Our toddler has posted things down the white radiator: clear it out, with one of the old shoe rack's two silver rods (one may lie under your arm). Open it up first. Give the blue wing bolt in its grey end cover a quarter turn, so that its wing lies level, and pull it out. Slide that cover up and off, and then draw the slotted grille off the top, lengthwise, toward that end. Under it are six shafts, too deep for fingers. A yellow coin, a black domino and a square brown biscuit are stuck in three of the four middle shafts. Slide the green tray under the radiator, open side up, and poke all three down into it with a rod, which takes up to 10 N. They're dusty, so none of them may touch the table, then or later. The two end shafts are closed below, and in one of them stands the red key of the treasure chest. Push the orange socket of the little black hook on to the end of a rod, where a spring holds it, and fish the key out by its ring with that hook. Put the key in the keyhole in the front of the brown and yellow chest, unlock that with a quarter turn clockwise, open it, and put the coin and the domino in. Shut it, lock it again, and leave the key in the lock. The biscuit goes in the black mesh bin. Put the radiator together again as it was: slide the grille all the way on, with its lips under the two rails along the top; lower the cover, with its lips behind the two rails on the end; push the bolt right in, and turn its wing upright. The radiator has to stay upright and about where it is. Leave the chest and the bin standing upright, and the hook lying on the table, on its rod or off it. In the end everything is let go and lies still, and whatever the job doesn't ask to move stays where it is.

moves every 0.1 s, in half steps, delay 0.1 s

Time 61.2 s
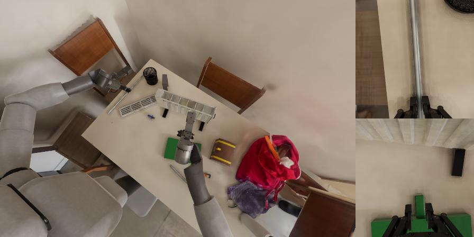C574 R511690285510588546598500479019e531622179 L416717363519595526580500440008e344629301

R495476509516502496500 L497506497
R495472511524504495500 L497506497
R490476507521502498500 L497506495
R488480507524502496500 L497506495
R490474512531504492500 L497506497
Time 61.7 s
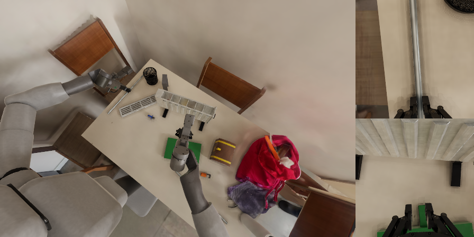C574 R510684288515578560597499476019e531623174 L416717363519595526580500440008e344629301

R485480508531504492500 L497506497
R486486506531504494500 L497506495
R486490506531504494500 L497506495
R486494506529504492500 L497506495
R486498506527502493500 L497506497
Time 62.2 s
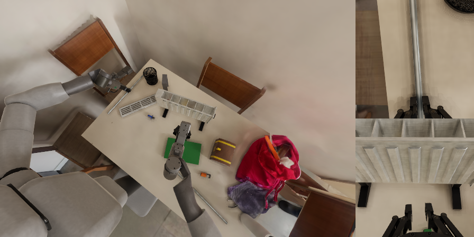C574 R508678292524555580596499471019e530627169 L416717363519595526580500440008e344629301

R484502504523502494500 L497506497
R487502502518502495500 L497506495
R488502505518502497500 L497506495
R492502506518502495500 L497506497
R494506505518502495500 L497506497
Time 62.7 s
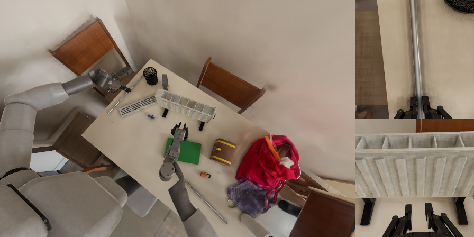C574 R506676293529536588595499469019e529633168 L416717363519595526580500440008e344629301

R493506502513502498500 L497506495
R495506503511502497500 L497506495
R494500507516502494500 L497506495
R494504507518504495500 L497506497
R494506505514502496500 L497506497
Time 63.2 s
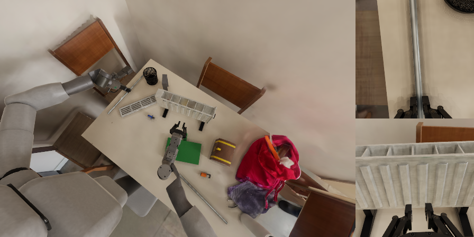C574 R505676295532521592594500467019e527638170 L416717363519595526580500440008e344629301

R494506505512502495500 L497506495
R496504505514502494500 L497506495
R494506505516502494500 L497506495
R497506503514502496500e484528506 L497506497
R498506501506502500500e489520501 L497506497
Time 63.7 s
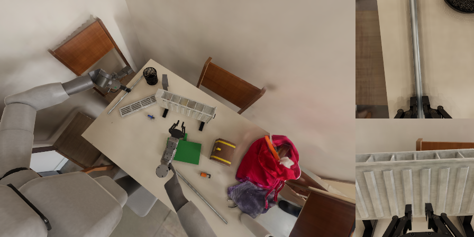C574 R503676296535507594594499465019e524643172 L416717363519595526580500440008e344629301

L497506495
L497506495
L497506495
L497506497
L497506497
L497506495
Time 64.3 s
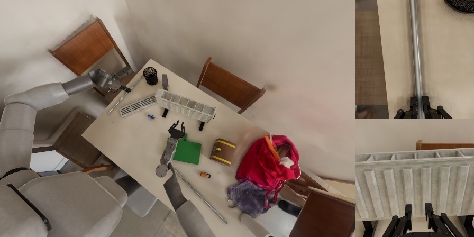C574 R503677296535505593594500465019e523645172 L416717363519595526580500440008e344629301

L497506495
L497506495
L497506497
L497506497
L497506495
L497506495
R503512497489498503504 L497506495
R507524492476496505500 L497506497
R507512492478496504504 L497506497
R507508492479496507504 L497506495
R507516492475496507500 L497506495
R509510492480496505500 L497506495
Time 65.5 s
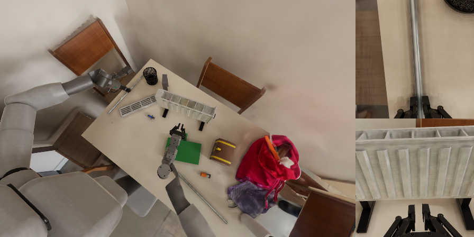C574 R504684294532526591594499467010e525640170 L416717363519595526580500440008e344629301

R506510493480496505514 L497506497
R507518490473496507500 L497506497
R508510494477496506500 L497506495
R510508495480496505495 L497506495
R509516492476496505494 L497506495
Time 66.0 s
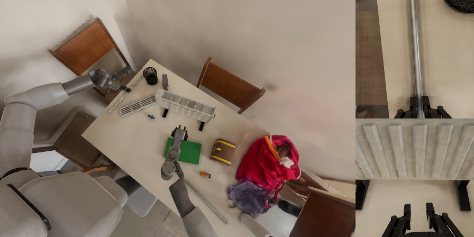C574 R506690291527548584596498471021e528635169 L416717363519595526580500440008e344629301

R508512494480498505495 L497506497
R512512495480498505500 L497506497
R511520491473496507500 L497506495
R512512495477496506500 L497506495
R511510497480496505508 L497506495
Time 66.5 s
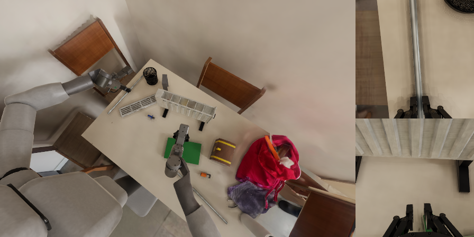C574 R507696288521567571597498474016e529632171 L416717363519595526580500440008e344629301

R509518492476496505508 L497506497
R509514496480498505505 L497506497
R511512497480498505505 L497506495
R510518493473496507500 L497506495
R511514497477498506500 L497506495
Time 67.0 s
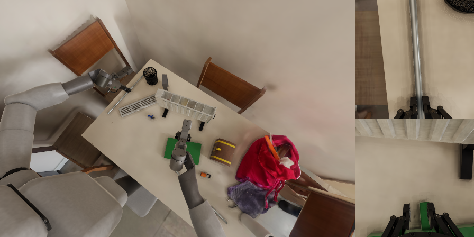C574 R509702285514582555597499477026e529630175 L416717363519595526580500440008e344629301

R511514499482498505500 L497506497
R510520495480496505500 L497506497
R510520495480498505500 L497506495
R507516496484498504500 L497506495
R505516497491498502500 L497506495
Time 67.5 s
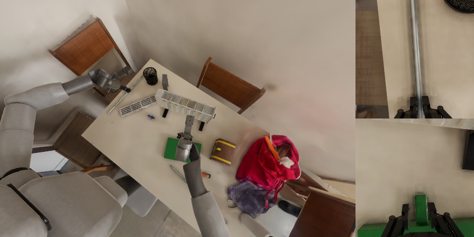C574 R511707283508592539598500480027e529628182 L416717363519595526580500440008e344629301

R504516499496500501500 L497506497
R503518497496500501500 L497506497
R502520494494498500500 L497506495
R501518496494498500500 L497506495
R501514498 L497506495
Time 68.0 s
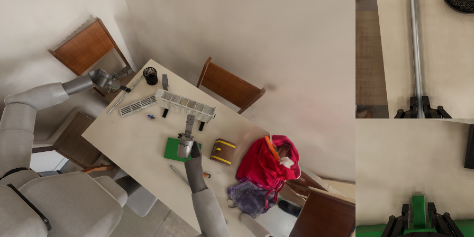C574 R511710283507594535598500480027e528629185 L416717363519595526580500440008e344629301

R501512498 L497506497
R499514496 L497506497
R499512498 L497506495
R499512498 L497506495
R501512498 L497506495
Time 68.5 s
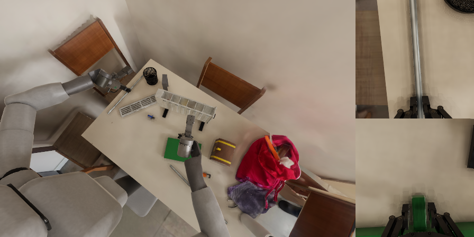C574 R511713283507594534598500480027e528630186 L416717363519595526580500440008e344629301

R501512498 L497506497
R501508498e501492504 L497506497
R499508498e503490505 L497506495
R502506501 L497506495
R502506501 L497506495
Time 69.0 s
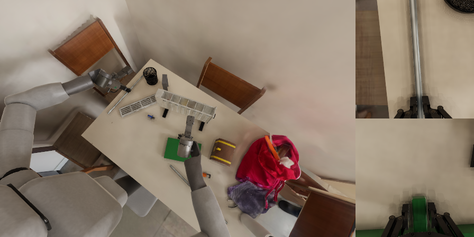C574 R511715282507594534598500480027e528629186 L416717363519595526580500440008e344629301

R502508501 L497506497
R500510500 L497506497
R499512498 L497506495
R501510498 L497506495
R501506498498500499494 L497506495
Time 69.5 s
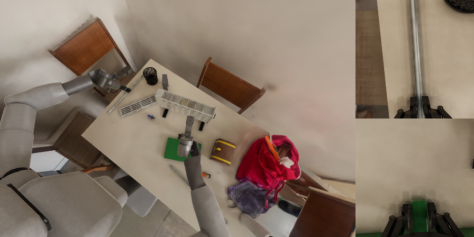C574 R511717283507594534598500480027e527630187 L416717363519595526580500440008e344629301

R499506496498500499494 L497506497
R500506494498500499488 L497506497
R502504494498498499488 L497506495
R501504496500498500489 L497506495
R501504496500500500494 L497506495
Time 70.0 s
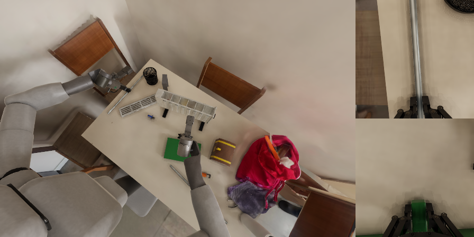C574 R511717283507594534598500481020e527630187 L416717363519595526580500440008e344629301

R502504494498500499494 L497506497
R500504494498500499494 L497506497
R500504494498500499504 L497506495
R499504496 L497506495
R499504496 L497506495
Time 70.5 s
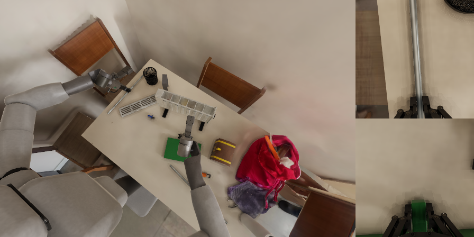C574 R511717283507594534598500480020e527630187 L416717363519595526580500440008e344629301

R499504496 L497506497
R499504496 L497506497
R499504496 L497506495
R499504496 L497506495
R499504496 L497506495
R499504496 L497506497
R499504496 L497506497
R499504496 L497506495
R499504496 L497506495
R498492499504500499500 L497506495
R496480501511500497500 L497506497
R496470505518502497500 L497506497
R497464510520502497500 L497506495
R498472508513502499500 L497506495
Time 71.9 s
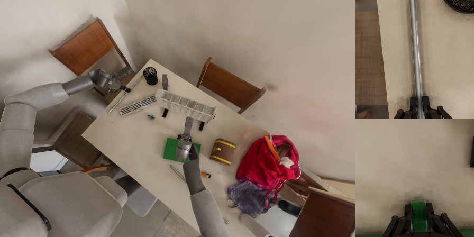C574 R511714283509591541598499480020e528630183 L416717363519595526580500440008e344629301

R497470510515502498500 L497506495
R498464514520502497500 L497506497
R497460512522502496500 L497506497
R499470510515502498500 L497506495
R497472510515502498500 L497504495
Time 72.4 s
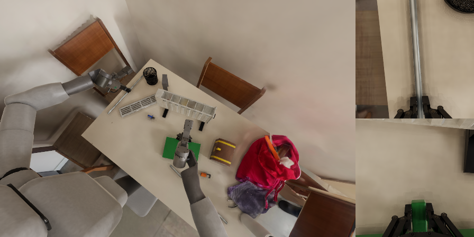C574 R510708284512585552598499478020e529629177 L416717363519595526580500440008e344629301

R498464514522504496500 L497506495
R496460513524504496500 L497506497
R497472510515502498500 L497506497
R499470510516502496500 L497506495
R500464515523502494500 L497506495
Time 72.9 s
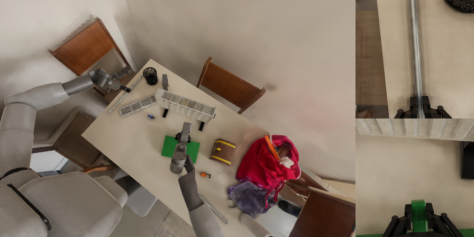C574 R509703285516576563597500476020e530630172 L416717363519595526580500440008e344629301

R496462513524502495500 L497506497
R498476508515502498500 L497506497
R497476510515502498500 L497506495
R500466515522502496500 L497506495
R496466513523502494500 L497506497
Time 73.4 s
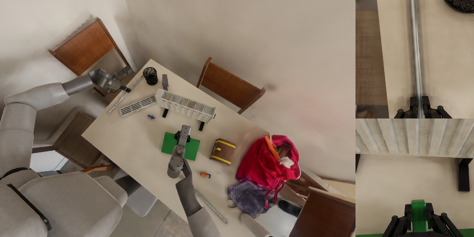C574 R508696288520564574597500474020e529630169 L416717363519595526580500440008e344629301

R498466514523502494500 L497506497
R497466516524502495500 L497506495
R498468514524502495500 L497506495
R498470514524504495500 L497506497
R497468518524504495500 L497506497
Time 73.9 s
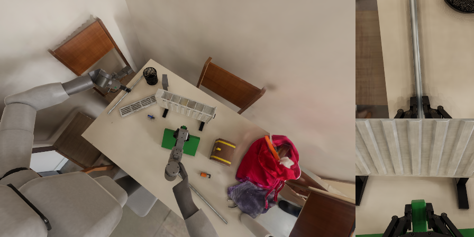C574 R508689291525547585596499472020e528633167 L416717363519595526580500440008e344629301

R495474517522502496500 L497506495
R499474518523502494500 L497506495
R502472521527504491500 L497506497
R501476519523502494500 L497506497
R499480518521502493500 L497506495
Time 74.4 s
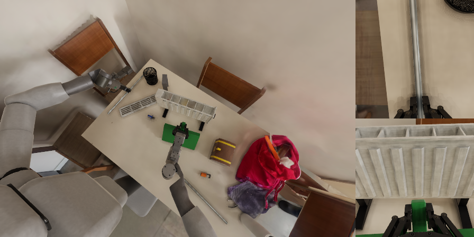C574 R507684295529527592595500470020e527637169 L416717363519595526580500440008e344629301

R502472523527504491500 L497506495
R499480518522502496500 L497506497
R501486519520502495500 L497506497
R503476526527502491500 L497506495
R500484521521502493500 L497506495
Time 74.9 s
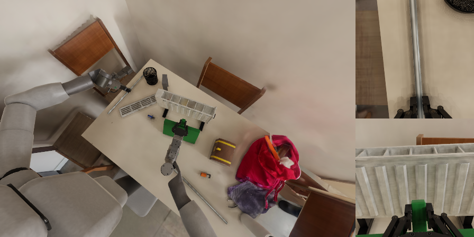C574 R507679299532507595595500468020e524643173 L416717363519595526580500440008e344629301

R502490515514502496500e485524510 L497506497
R502488513514502496500 L497506497
R504488514513502498500 L497506495
R507488512511502497500 L497506495
R505488512511502497500 L497506497
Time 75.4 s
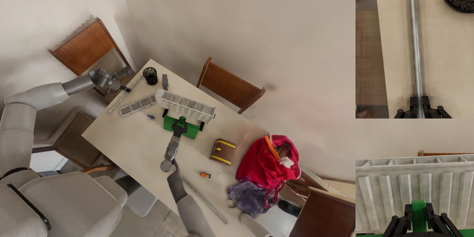C574 R507678302533494594594500467020e521648176 L416717363519595526580500440008e344629301

R505488512511502497500 L497506497
R504488509509502496500 L497506495
R505488510509502496500 L497506495
R505488510509502496500 L497506497
R505490512511502497500 L497506497
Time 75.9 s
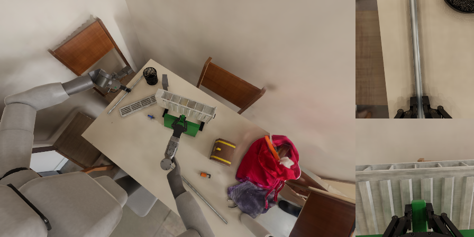C574 R507677304534487593594499466020e518651179 L416717363519595526580500440008e344629301

R505490512511502497500 L497506495
R505490512511502497500 L497506495
R505490512509502496500 L497506497
R505490512509502496500 L497506497
R505490510509500498500 L497506495
